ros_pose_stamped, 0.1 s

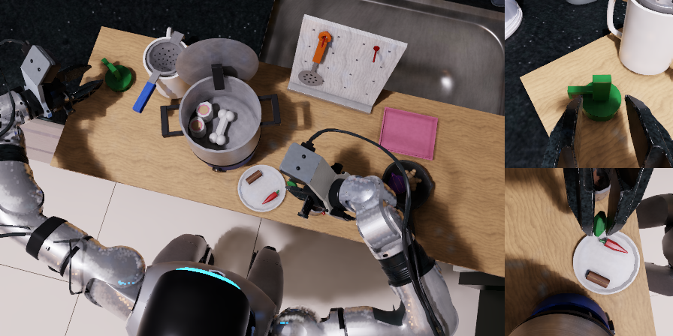R 243 -73 92, 12 65 -75, -99 14 -3, 12. L 337 348 89, 80 -49 -35, -52 -85 1, 36. Camera 66 -52 848, 24 7 -97, 29 -96 0
right_pose: {position: {x: 0.2430, y: -0.0729, z: 0.0917}, orientation: {x: -0.617, y: 0.704, z: 0.220, w: 0.275}}
right_gripper: {position: 0.0119}
left_pose: {position: {x: 0.3370, y: 0.3484, z: 0.0893}, orientation: {x: 0.793, y: -0.219, z: 0.547, w: 0.158}}
left_gripper: {position: 0.0358}

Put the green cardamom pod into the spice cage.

right_pose: {position: {x: 0.2427, y: -0.1160, z: 0.1004}, orientation: {x: -0.588, y: 0.741, z: 0.193, w: 0.262}}
right_gripper: {position: 0.0000}
left_pose: {position: {x: 0.3368, y: 0.3486, z: 0.0891}, orientation: {x: 0.793, y: -0.219, z: 0.546, w: 0.158}}
left_gripper: {position: 0.0365}
